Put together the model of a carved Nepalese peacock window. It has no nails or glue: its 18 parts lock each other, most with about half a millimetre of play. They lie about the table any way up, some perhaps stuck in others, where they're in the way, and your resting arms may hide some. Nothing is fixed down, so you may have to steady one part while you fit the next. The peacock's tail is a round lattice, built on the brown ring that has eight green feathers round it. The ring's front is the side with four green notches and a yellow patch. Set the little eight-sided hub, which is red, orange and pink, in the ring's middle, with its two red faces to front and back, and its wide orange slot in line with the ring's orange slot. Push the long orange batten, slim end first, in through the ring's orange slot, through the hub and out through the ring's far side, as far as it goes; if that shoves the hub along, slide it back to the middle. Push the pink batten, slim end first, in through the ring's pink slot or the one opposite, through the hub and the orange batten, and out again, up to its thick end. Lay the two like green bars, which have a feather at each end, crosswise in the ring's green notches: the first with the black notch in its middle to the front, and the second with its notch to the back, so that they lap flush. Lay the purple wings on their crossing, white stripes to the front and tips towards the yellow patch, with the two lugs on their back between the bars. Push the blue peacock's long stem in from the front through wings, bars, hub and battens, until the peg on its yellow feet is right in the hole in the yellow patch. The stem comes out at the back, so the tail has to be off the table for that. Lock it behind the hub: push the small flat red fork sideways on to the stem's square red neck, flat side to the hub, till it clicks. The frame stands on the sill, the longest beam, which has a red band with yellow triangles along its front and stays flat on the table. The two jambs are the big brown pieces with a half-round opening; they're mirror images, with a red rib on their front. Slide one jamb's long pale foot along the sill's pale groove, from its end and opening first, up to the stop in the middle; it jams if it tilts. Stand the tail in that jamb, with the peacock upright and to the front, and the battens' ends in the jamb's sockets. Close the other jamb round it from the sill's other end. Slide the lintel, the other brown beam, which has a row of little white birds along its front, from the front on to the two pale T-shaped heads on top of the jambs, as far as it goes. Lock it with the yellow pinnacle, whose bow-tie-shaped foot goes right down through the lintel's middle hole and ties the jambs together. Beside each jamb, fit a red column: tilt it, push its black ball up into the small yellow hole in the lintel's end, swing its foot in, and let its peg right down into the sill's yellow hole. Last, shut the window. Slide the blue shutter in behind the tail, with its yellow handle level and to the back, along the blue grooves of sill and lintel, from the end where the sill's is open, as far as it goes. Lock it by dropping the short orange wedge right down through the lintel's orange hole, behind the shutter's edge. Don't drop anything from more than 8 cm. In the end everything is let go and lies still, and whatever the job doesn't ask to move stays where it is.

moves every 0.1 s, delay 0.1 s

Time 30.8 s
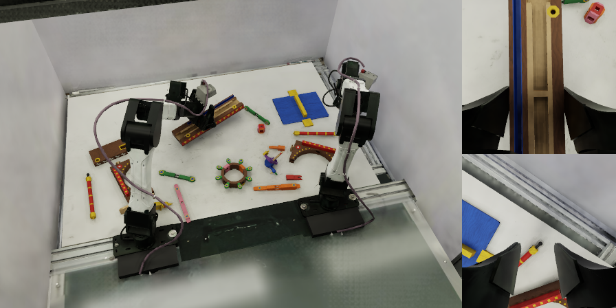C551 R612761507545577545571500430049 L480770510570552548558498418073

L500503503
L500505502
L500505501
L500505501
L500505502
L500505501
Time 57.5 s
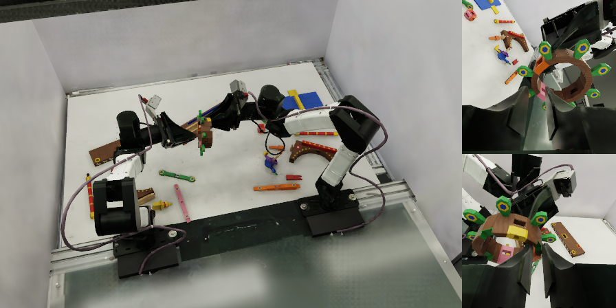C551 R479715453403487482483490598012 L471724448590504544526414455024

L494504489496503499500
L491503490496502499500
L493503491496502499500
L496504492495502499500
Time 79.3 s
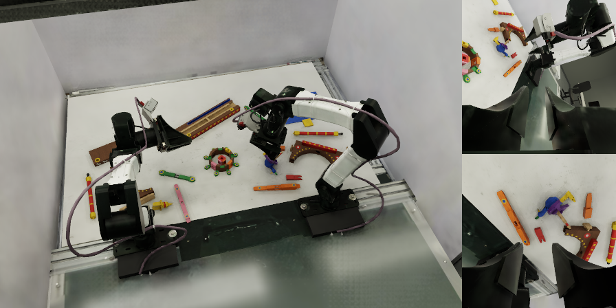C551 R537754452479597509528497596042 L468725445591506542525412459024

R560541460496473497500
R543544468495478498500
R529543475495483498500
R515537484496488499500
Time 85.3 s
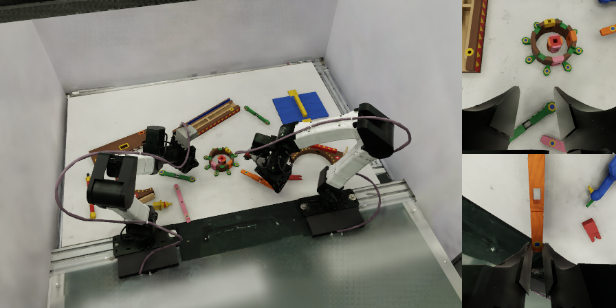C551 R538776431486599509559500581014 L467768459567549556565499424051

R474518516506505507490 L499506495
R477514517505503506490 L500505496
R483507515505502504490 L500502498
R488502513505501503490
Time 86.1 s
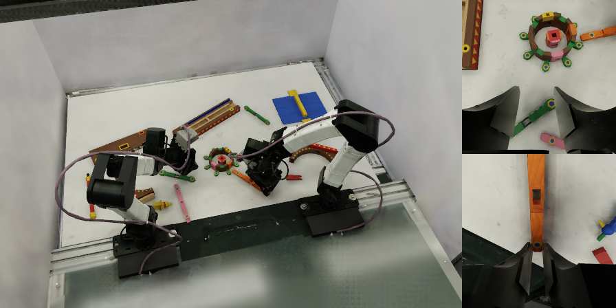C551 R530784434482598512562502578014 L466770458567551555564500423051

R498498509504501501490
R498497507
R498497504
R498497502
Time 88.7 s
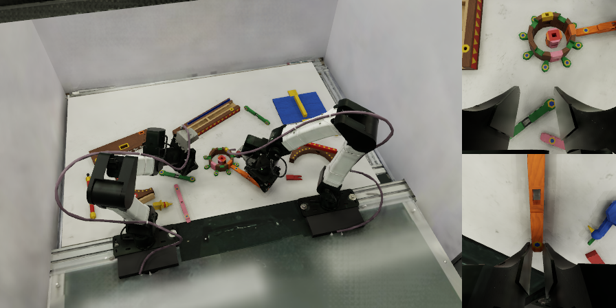C551 R529783437482597514563500577014 L466770458567551555564500423051

hold
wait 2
R497499501
R495500503
R495500503
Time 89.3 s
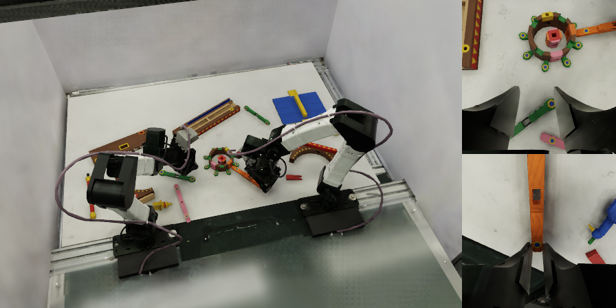C551 R529783437482597514563500578014 L466770458567551555564500423051

R495501504
R494501505
R494500506
R492500507
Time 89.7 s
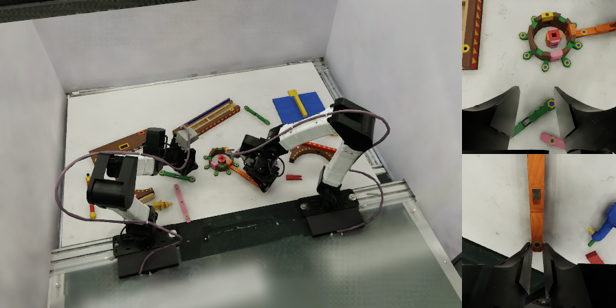C551 R528783437483598514563500577014 L466770458567551555564500423051

R491500507
R492500506
R492501507
R491500507
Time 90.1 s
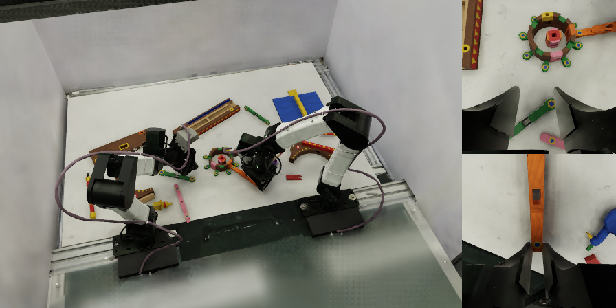C551 R526783439484598514564500577014 L466770458567551555564500423051

R490500508
R491500506
R494500505
R496501503
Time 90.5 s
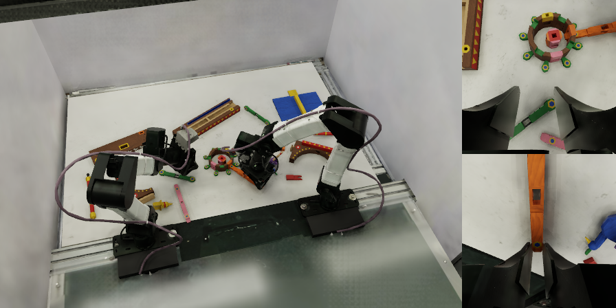C551 R524783440484598514564500577014 L466770458567550555564500423051

R497500503
R497500503
R497501503
R496501503
R497501502
R498501501
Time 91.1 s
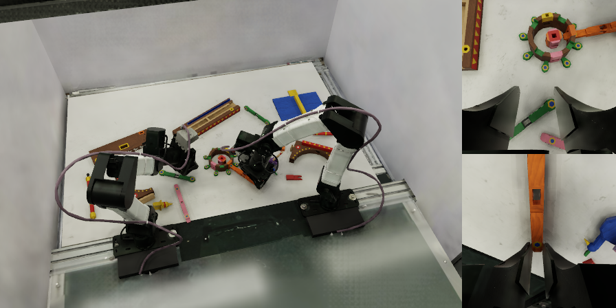C551 R524783440483597514564500577014 L466770458567550555564500423051

hold
hold
hold
hold
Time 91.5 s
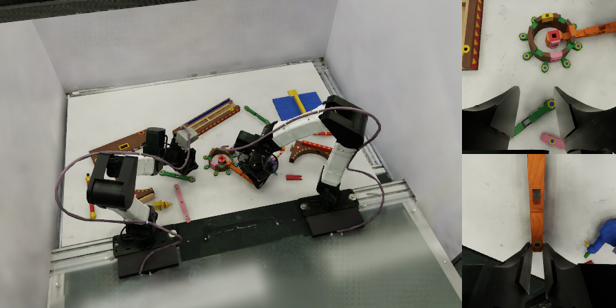C551 R523783441482597514563500577014 L466770458567550555564500423051

hold
R499500501499500499508
R497500502
R494500504
R492498505500501500500
R491497506
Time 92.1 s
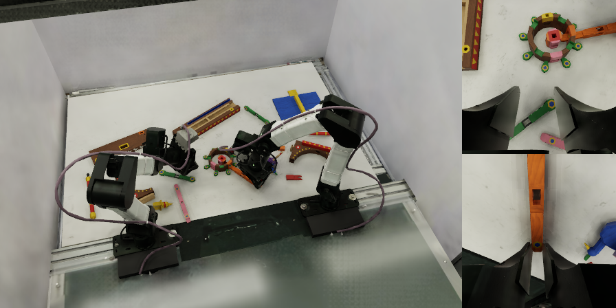C551 R522784441483598514564500577014 L466770458567550555564500423051

R492497506
R490497507
R489497508
R488497509
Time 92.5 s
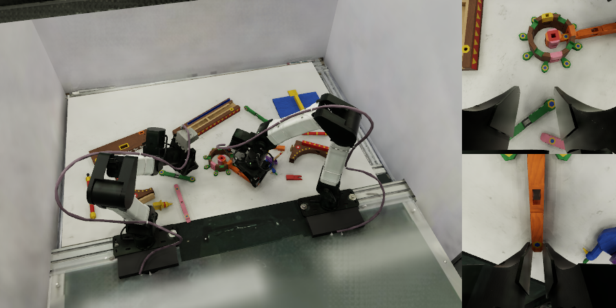C551 R520784443483598514564500577014 L466770458567550555564500423051

R488498509
R490498508
R493498506
R493498505
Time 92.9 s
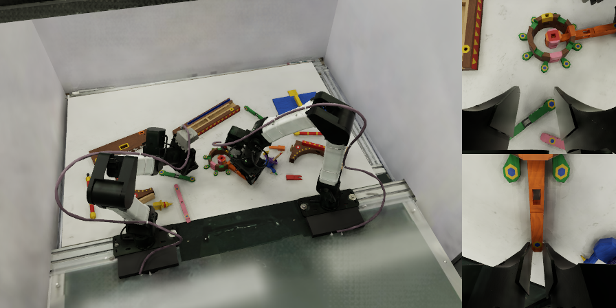C551 R516784446483598514564500577014 L466770458567550555564500423051

R493497506
R492498506
R493497506
R496498503
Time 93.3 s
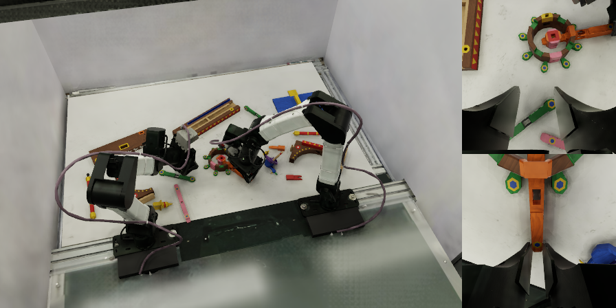C551 R514784447483597514564500577014 L466770458567550555564500423051

R498498501
R500498500
R500498500
R500498500
R500498500
hold
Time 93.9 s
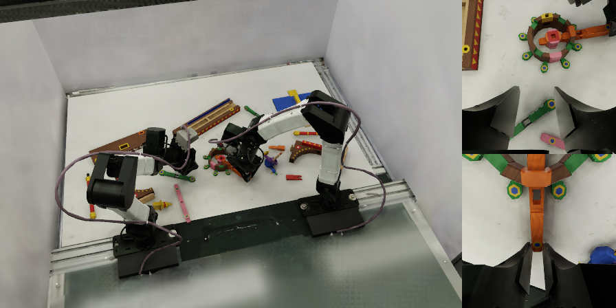C551 R513783448482597514564501577014 L466770458567550555564500423051

R502500499
R503500499
R503500499
hold
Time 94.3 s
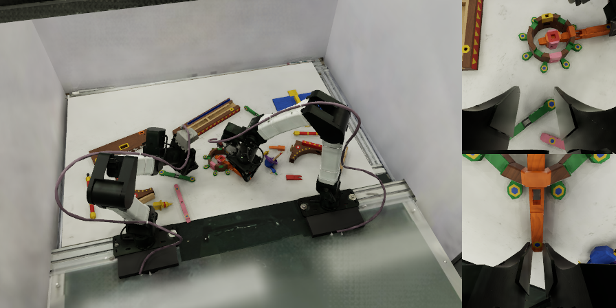C551 R513783448482597514564500577014 L466770458567550555564500423051

hold
hold
R500500500500500501514
R500500500500500501509
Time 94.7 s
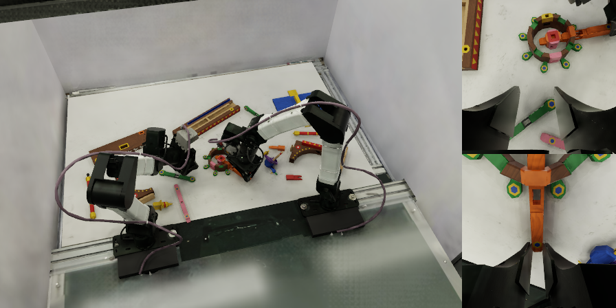C551 R514783448483597514564500577016 L466770458567550555564500423051

R500500500500500500506
hold
hold
hold
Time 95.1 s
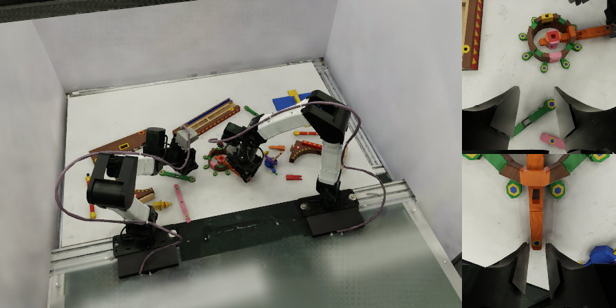C551 R514783448483598514564501577023 L466770458567550555564500423051

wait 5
R500500500503500503500
R500500500505500506500
R501501500508500509500
R500500500510500511500
R497498502512500513500
R493498503512501514500
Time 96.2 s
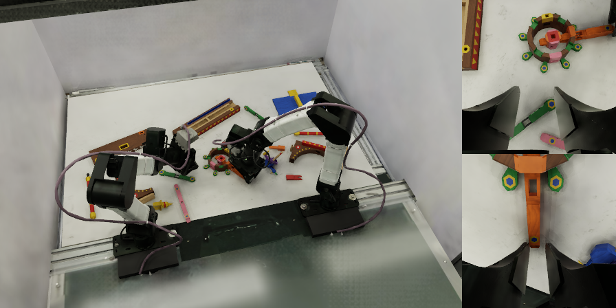C551 R516784447478596517564501577023 L466770458567550555564500423051

R493498505512501514500
R493498505512502514500
R492498505513502514500
R492497505513502514500
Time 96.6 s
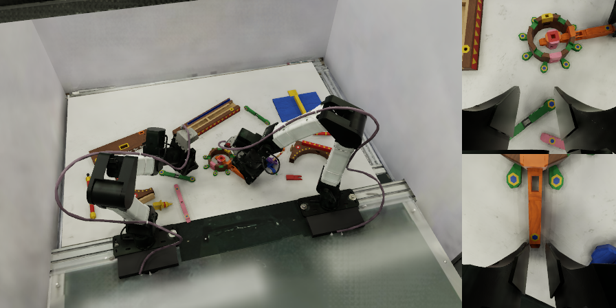C551 R516784447468592524562501578023 L466770458567550555564500423051

R492497505512503514500
R492496506512503515500
R492496505511504515500
R493496505511503514500
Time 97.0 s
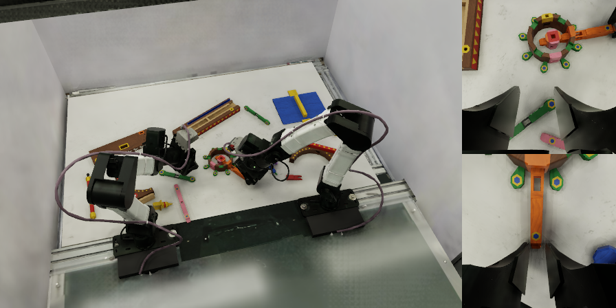C551 R515784447459586532562500579023 L466770458567550555564500423051

R493497505511504514500
R494497505511504514500
R495497504510504513500
R496498504509504512500
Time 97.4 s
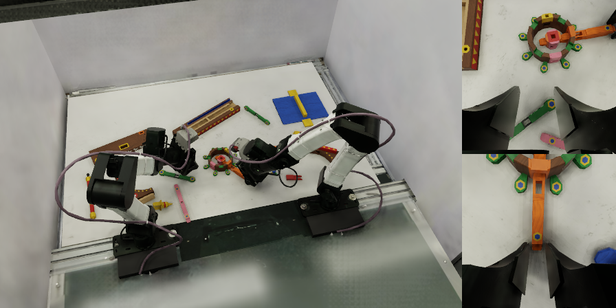C551 R514784447451578539561499579023 L466770458567550555564500423051

R497498504506503509500
R498498504504503507500
R499499503503503505500
R500499503503503504500
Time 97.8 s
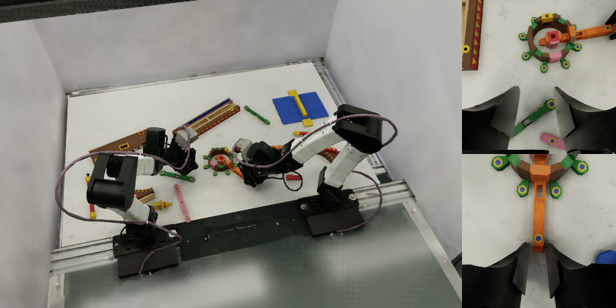C551 R514784447447574542562500579023 L466770458567550555564500423051

R500499502503503504500
R500499502502503503500
R500499501501502502500
hold
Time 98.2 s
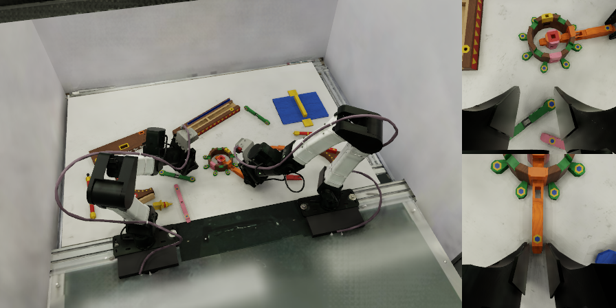C551 R514784448446571545563500577023 L466770458567550555564500423051

R500499500500501501495
R500499500500500500495
R499499499500500500495
R499500499500499500495
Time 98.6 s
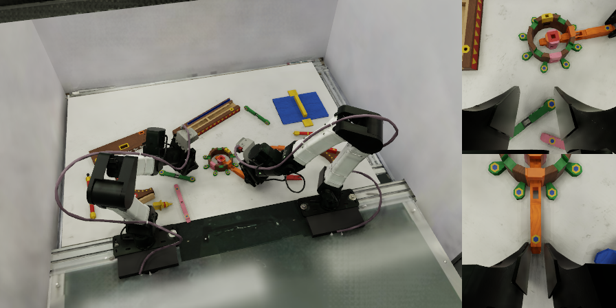C551 R514783448446571546564500577018 L466770458567550555564500423051

R499500499500499500495
R499500500500500500495
R499500500500500500495
R499500500500500500495
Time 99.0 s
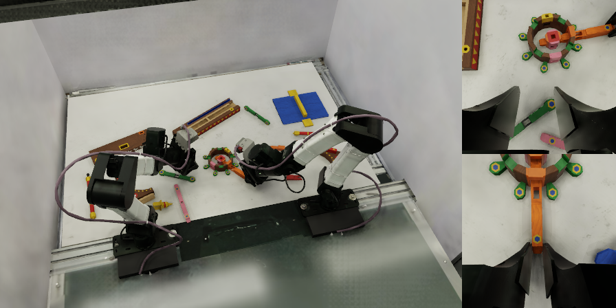C551 R514783448446570546564500577014 L466770458567550555564500423051

R499500500500500500495
R500500500500500500508
hold
hold
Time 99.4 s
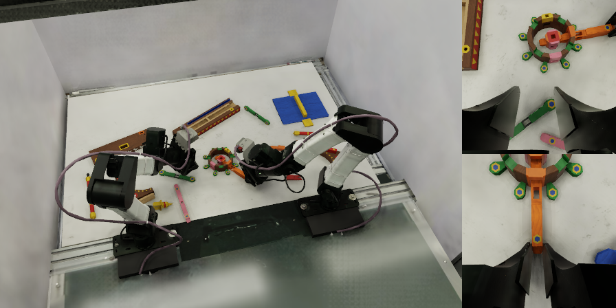C551 R514783448446570546564500577014 L466770458567550555564500423051

hold
L501501504494496499500
L502501508488493497500
L503501516477485496500
L502503522467478495500
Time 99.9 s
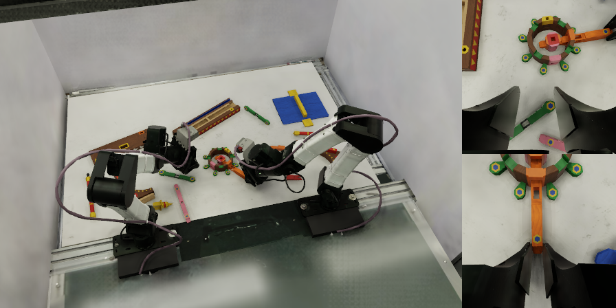C551 R514783448446570546564500577014 L467769460567552554565495424051

L502505524459471495500
L501508522453466496500
L499511517451463498500
L498512513450460500500
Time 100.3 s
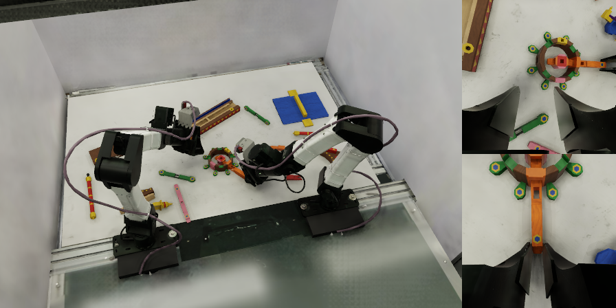C551 R514783448446570546564500577014 L471766472558566548580465452051

L497513509450458503475
L497513507450456505475
L497514505452454508482
L495515502453453510500
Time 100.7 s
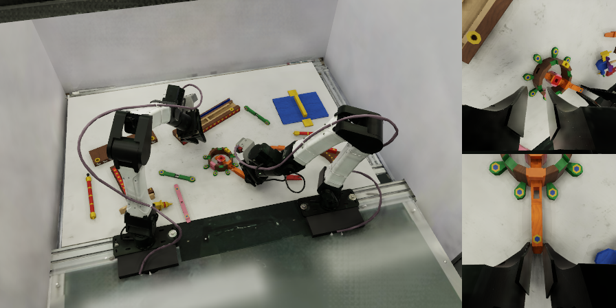C551 R514783448446570546564500577014 L473766480545581537588454494026

L493518497455452514500
L492519494457451517500
L493526489461454520500
L494531485464457522500
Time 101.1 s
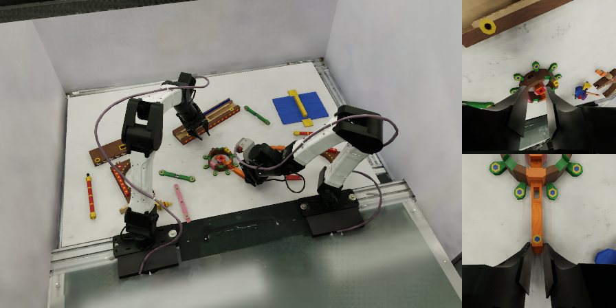C551 R514783448446570546564500577014 L475769486525596516580471552026

L495537479472469520500
L496539476479478516500
L495535475487487512500
L495530480492492509500
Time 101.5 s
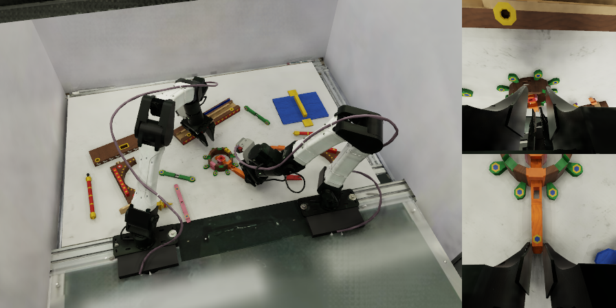C551 R514783448446570546564500577014 L478777484513599502568490573026

L492524483494495508500
L491518489495497507500
L491514492497498506500
L490513492496499506500
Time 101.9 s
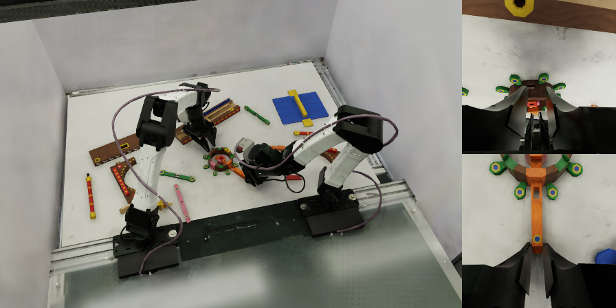C551 R514783448446570546564500577014 L479781481511599498565494576026

L490513492496500506500
L490513491496500506500
L491512491496500506500
L493508492497500504500
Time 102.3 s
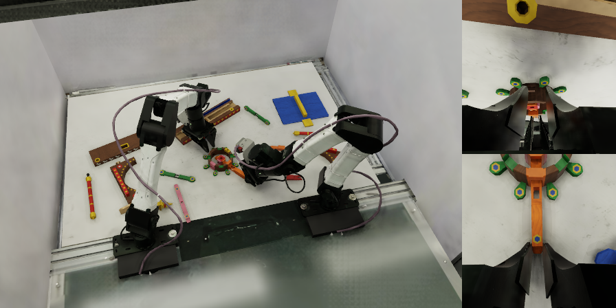C551 R514783448446570546564500577014 L478782481508600498564496576026

L496504495498500502500
L498501496
L499499498
L500499498
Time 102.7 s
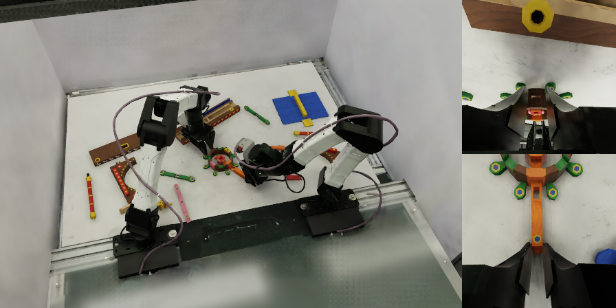C551 R514783448446570546564500577014 L476784479506600496564499577026

L500498499
L500498499
L500499499
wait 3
L503499498
L505499496
L507499494
L507499494
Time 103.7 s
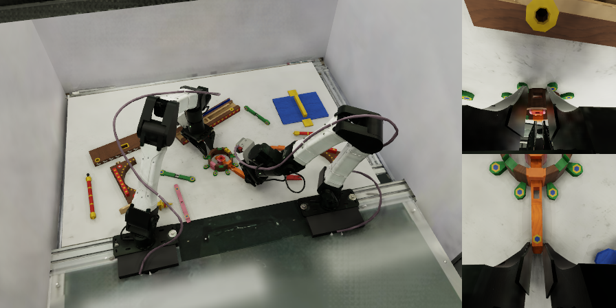C551 R514783448446570546564500577014 L476784479505600495565500576026

L507498496
L507498496
L506498496
L506498496
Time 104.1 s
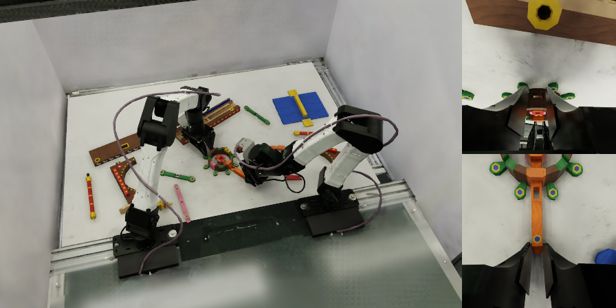C551 R514783448446570546564500577014 L476784478505600495564501577026

L506498496
L506498497
L505498499
L503498500
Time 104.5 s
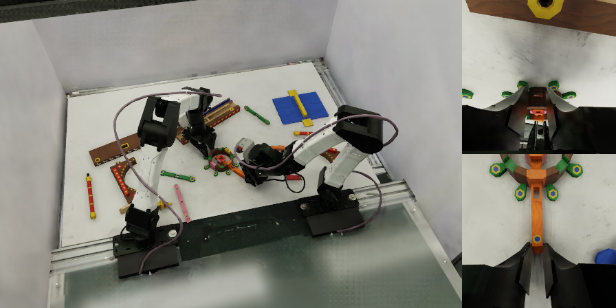C551 R514783448446570546564500577014 L477784477504600495565501576026

L502498501
L502498501
L502498501
L502498501
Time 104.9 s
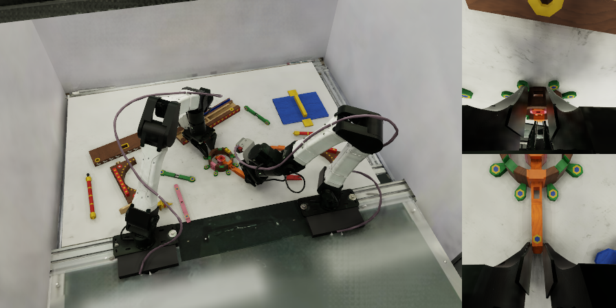C551 R514783448446570546564500577014 L478784477505600495564501577026

L501499501
L501498502
L500499502
L500499502
L500499502
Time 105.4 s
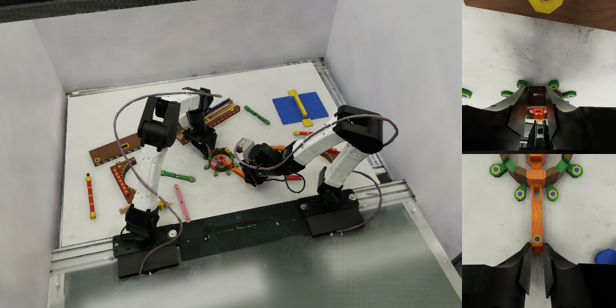C551 R514783448446570546564500577014 L478784477505600495564501576026

R495498502499501500500 L500499502
R491497505499503500500 L499499502
R488497507 L499499502
R486497509 L499499502
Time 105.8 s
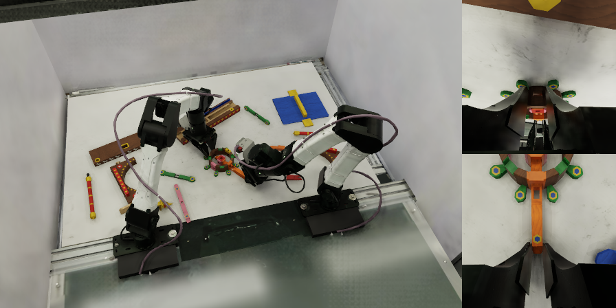C551 R513783448446571546564500576014 L478784477506600495564500576026

R487497509 L499499502
R488497509 L499499502
R489497509 L499499502
R488497509 L499499502
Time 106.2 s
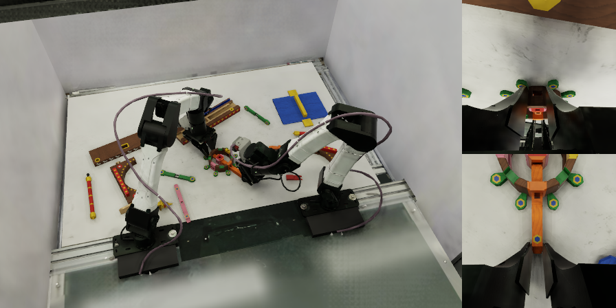C551 R511783450447571546565499576014 L478784477506600495564500576026

R488497510 L499499502
R488497510 L499499502
R490497508 L499499501
R492497506
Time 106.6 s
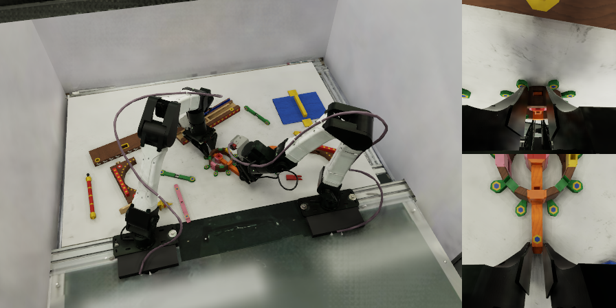C551 R509783451447571547566500575014 L478784477506600495564500576026

R493497505
R493497505
R493497505
R494497504
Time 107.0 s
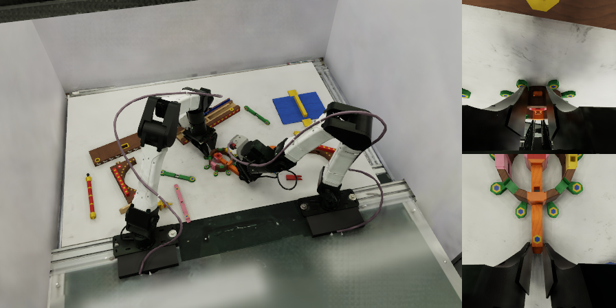C551 R509783452447571547566500575014 L478784477506600495564500576026

R495497503
R497497502
R497497501
R498498501
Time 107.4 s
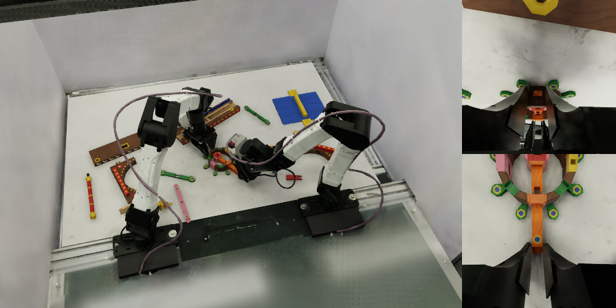C551 R508783452447571546566500575014 L478784478505600496565500576026

R498498501
R498498500
R498498500
R498498500
R498498500
R498498500
R498498500
R498498500
R498498500
R494498505
R490498508499500500500
R489499509
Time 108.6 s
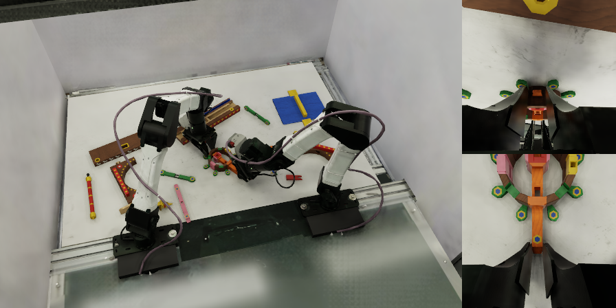C551 R506782453447571546566501575014 L479784477506600495564500576026

R493502508
R497505504498499498500 L498500501
R498506503498499498500 L497500501
R499506502498499498500 L497500501
